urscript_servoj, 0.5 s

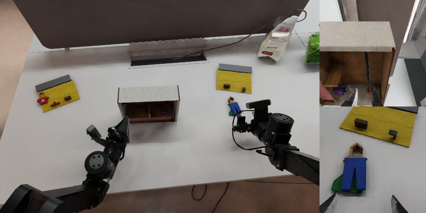R joints -10 116 58 28 -13 -7, 518 -359 41, 85 6 -53, 8 -100 0, 59. L joints -23 120 47 74 -5 -88, 480 96 127, 94 -34 0, 0 0 100, 16. Camera 164 0 748, 51 -3 -86, -6 -100 0
servoj([-0.1832, 2.0323, 1.0173, 0.4840, -0.2201, -0.1287]) # right
rq_move(84) # right
servoj([-0.4068, 2.0930, 0.8222, 1.3001, -0.0874, -1.5275]) # left
rq_move(209) # left

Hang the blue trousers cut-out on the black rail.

servoj([-0.1704, 2.0293, 1.0226, 0.4999, -0.2765, -0.1428]) # right
rq_move(83) # right
